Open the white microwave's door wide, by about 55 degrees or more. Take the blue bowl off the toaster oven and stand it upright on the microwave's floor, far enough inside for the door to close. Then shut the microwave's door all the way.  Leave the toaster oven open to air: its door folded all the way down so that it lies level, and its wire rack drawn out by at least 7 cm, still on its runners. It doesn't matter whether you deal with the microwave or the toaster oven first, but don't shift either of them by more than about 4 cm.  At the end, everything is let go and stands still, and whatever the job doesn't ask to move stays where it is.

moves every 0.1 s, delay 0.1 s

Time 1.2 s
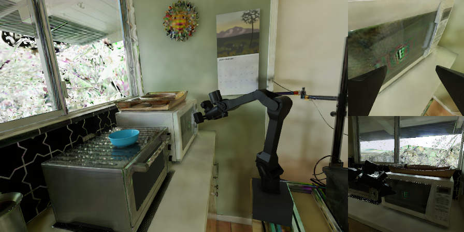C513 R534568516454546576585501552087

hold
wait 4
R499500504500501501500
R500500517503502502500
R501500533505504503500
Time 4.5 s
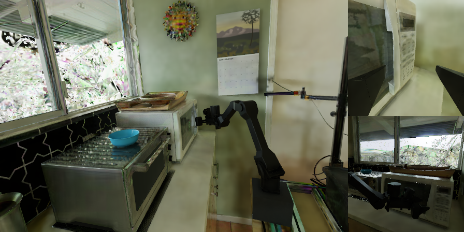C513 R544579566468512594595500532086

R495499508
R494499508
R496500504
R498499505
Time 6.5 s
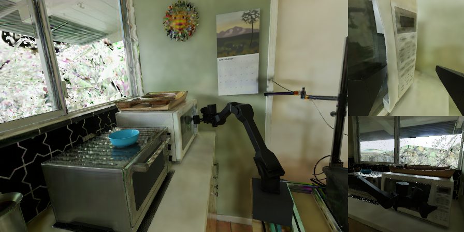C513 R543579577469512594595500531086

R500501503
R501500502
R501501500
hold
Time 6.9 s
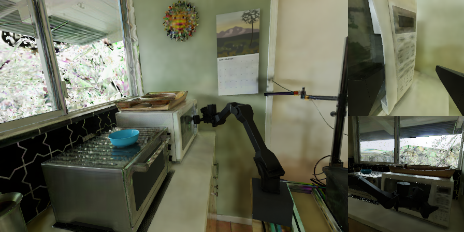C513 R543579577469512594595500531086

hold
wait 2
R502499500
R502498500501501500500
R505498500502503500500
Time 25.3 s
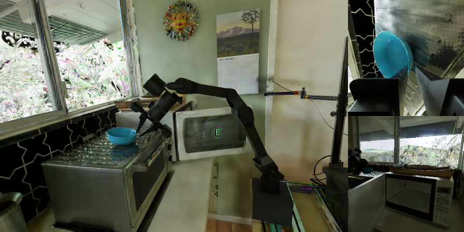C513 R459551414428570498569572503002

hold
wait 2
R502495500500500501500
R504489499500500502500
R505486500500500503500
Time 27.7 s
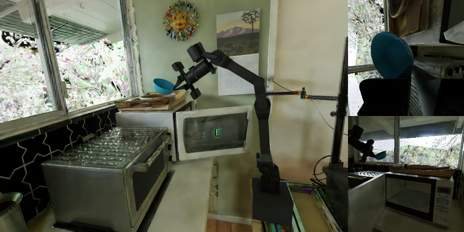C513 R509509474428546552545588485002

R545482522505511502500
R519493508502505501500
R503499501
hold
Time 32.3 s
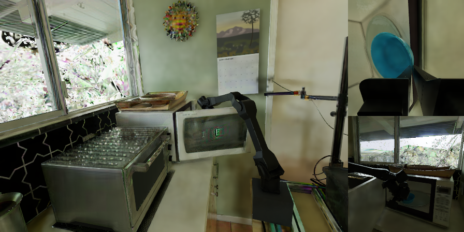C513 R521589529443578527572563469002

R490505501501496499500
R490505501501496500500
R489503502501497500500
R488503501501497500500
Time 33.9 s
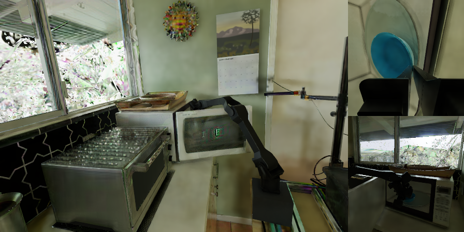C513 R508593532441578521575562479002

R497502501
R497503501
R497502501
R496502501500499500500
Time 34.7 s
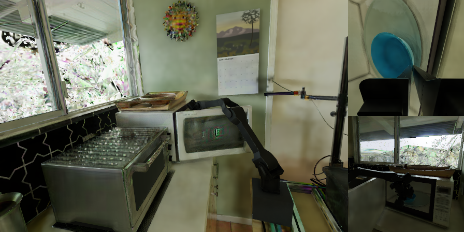C513 R506595533441578520576562480002

hold
hold
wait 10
R500500500500499500506
R500500500500499500506
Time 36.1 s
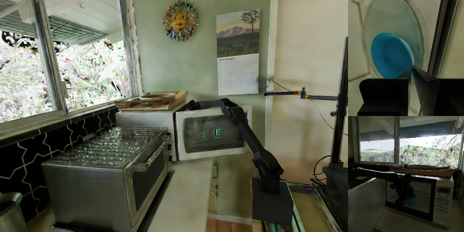C513 R506595533441578520576562480003

R499499499500500500507
R500500499500500500506
R501501500500500500510
R501499500500500500507
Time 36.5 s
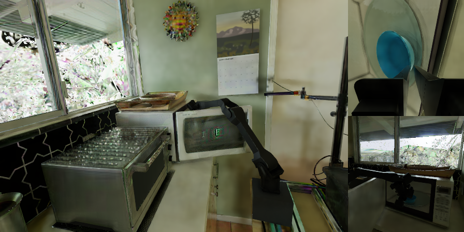C513 R506595533441578520576562481012

R501499500500500500511
R500498499500500500508
R501499500500500500513
R501499500500500500507
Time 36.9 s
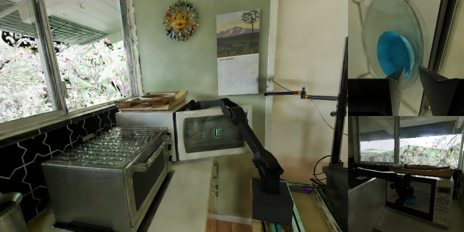C513 R506595533441578520576562480026

R501498500500500500511
R502498500500500501505
R506496498500500500506
R511494496500502500500
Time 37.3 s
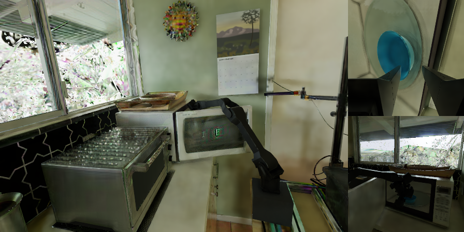C513 R508594532441578520576562480037

R510495496
R510496496
R510497496500502500500
R510497497
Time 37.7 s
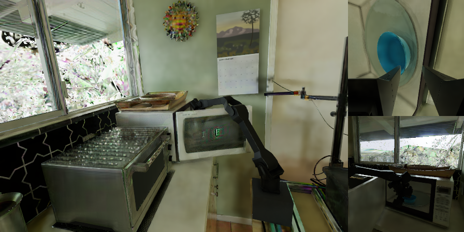C513 R511592531441578521575562478038

R509497497
R510497497500501500500
R509498497
R507498498500501500500
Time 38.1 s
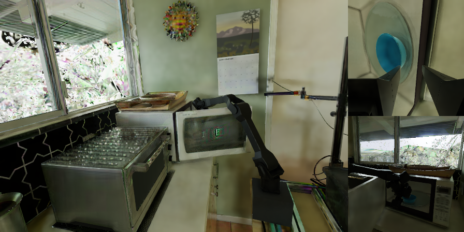C513 R515591530442578523575562477038

R507498498
R506499497500501500500
R506498498
R505498498
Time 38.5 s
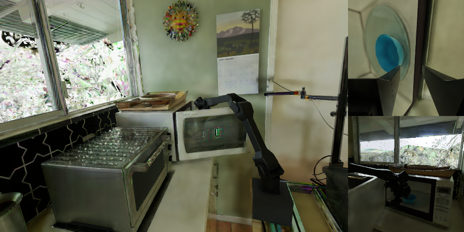C513 R518590529442578523574563476038

R505498499500501500500
R505498498
R503498499
R505496498500501500500
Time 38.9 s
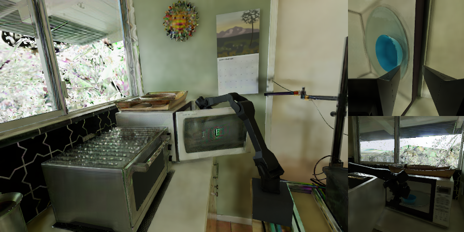C513 R519589528442578524574563475038

R509493497500502500500
R507493497
R504496499
hold
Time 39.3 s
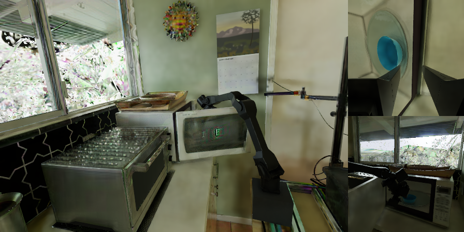C513 R522587528442578525574563474038

hold
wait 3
R501488501504501499500
R503456501514503497500
R507415498526506496500
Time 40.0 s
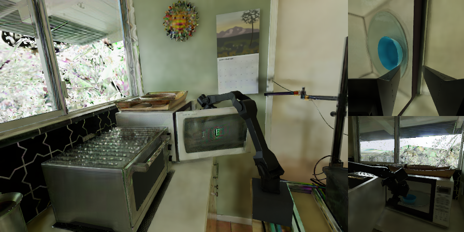C513 R522576528445576535575564480038

R516385491534510497500
R524379480535512499500
R528395475529511501500
R521431479519508501500
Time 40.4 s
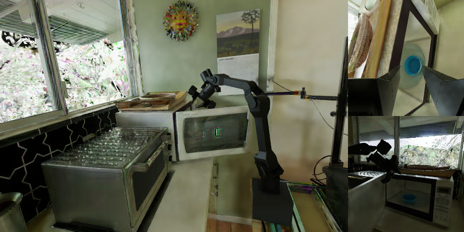C513 R531532520454552572574568498038

R510471491508504501500
R502497498
R500502501
hold
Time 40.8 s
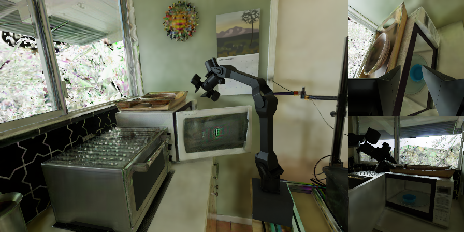C513 R532528519455549574574568499038

hold
hold
R500501494
R501500480497501503500
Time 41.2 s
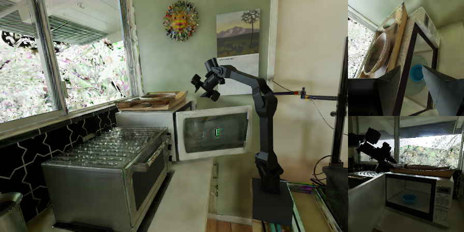C513 R532528517455550574573568499038

R504501461495502507500
R508502446493503510500
R512508437491503511500
R515512436491504512500
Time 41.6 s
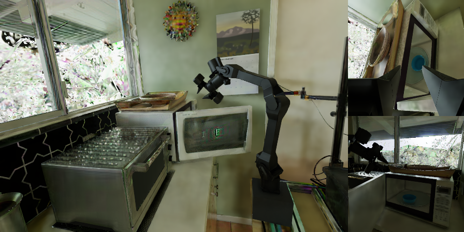C513 R535530495451551571563577489038

R518517440491504511500
R518520449491504510500
R516519462493503508500
R510512477496502505500
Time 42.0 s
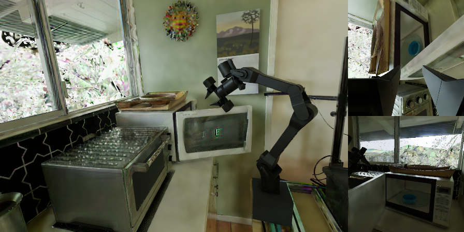C513 R541536477447552568552582478038

R504505491
R501501498
hold
hold
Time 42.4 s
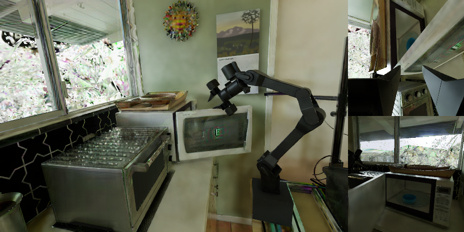C513 R542537475447552567551583477038

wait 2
R499516502497501494500
R498548503493503482500
R499556501493504478500
R500533500496503487500
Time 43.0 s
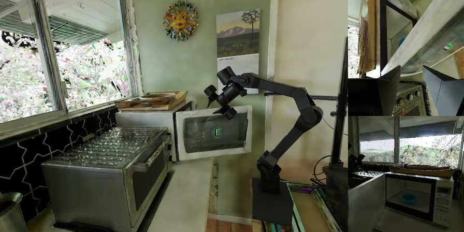C513 R542552475462566565566568469038

R501507500499501497500
hold
hold
hold
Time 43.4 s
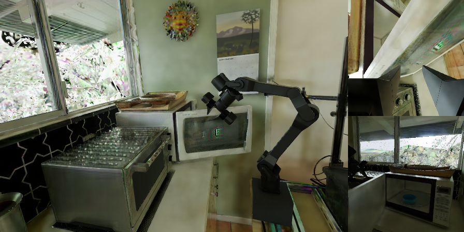C513 R542553475463567565566568468038

hold
R499500506
R498500512
R498500511
R498499510
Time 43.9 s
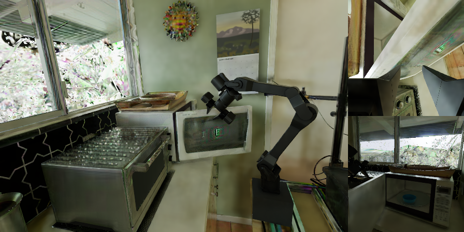C513 R542553479463566565566568468038

R499499510
R499500513
R497500514
R497500514500501499500
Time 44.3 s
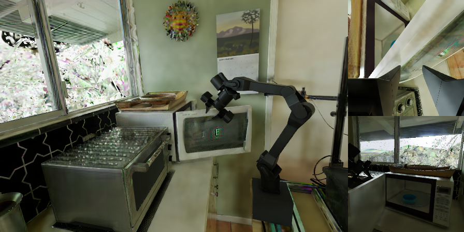C513 R541553484463567565566568468038

R497501515
R496500515
R496500514500501500500
R496500514
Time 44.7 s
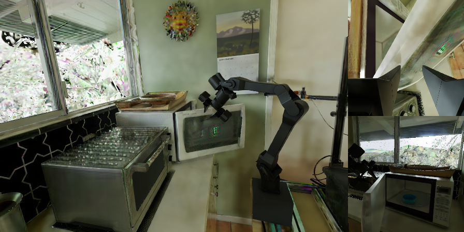C513 R540553489464567565566568467038

R495499514
R494499514500501500500
R494500514501497500500
R493500514500493500500
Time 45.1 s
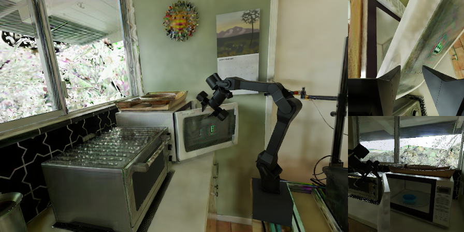C513 R537553495463567565567568468038

R493500514500491500500
R496500509500494500500
R496500508500494500500
R493499511500491500500
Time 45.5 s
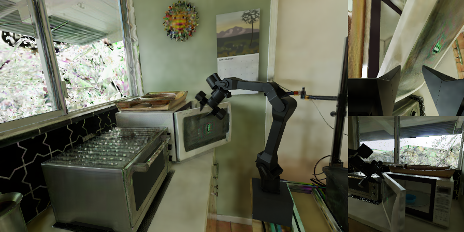C513 R536553500457567561569568475038

R492499513500489500500
R493500509500492500500
R494500508500493500500
R492500510500491499500
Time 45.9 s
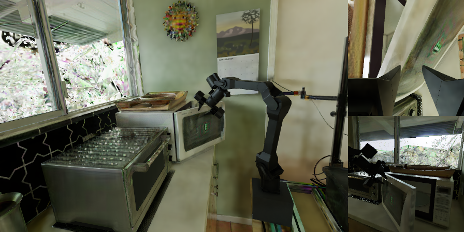C513 R533553504450567555572567483038

R490500511500489500500
R493500508500492500500
R493500508500495500500
R490500509500495500500
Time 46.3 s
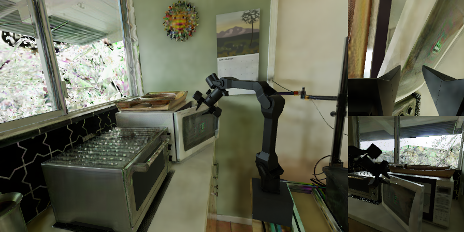C513 R530553507445567550573567490038

R489500510500494500500
R493500507500496500500
R493500506
R489500506500498500500
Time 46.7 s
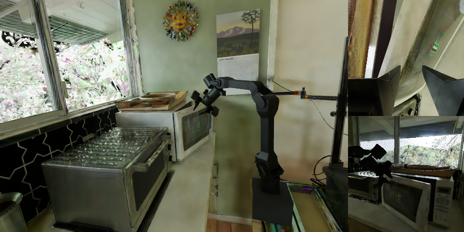C513 R526553511443567547574567494038

R487500509500498500500
R492500506
R492500505500498500500
R490500505
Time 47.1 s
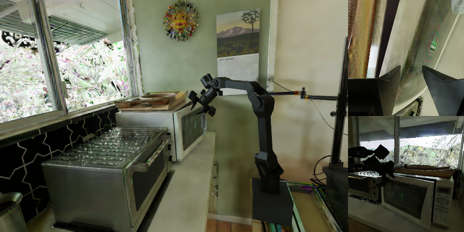C513 R523553513442567546574567496038

R487500507500498500500
R491500504
R492501504500498499500
R491500504
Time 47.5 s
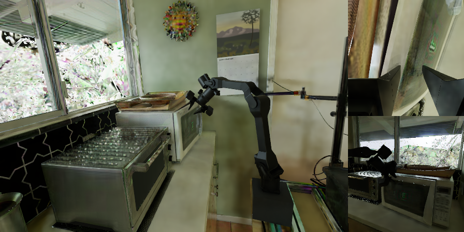C513 R520553515441568545574567496038

R493500502
R492501503
R491500503
R494501502
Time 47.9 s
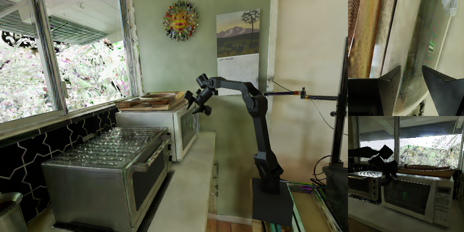C513 R517553516441567544574567498038

hold
R502499499
R504499498
R506499498
